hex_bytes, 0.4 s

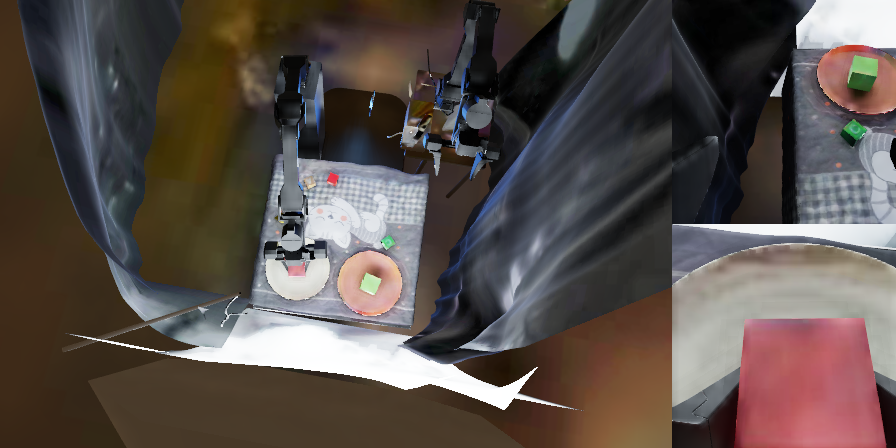R -115 1404 129, 2 71 -71, -100 1 -1, 44. L 309 1140 350, -12 61 -78, -99 0 16, 85. Camera 1439, 0 98 19, 100 0 0

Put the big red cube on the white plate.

7FC8018047FA80F80B16B800800800800800800010
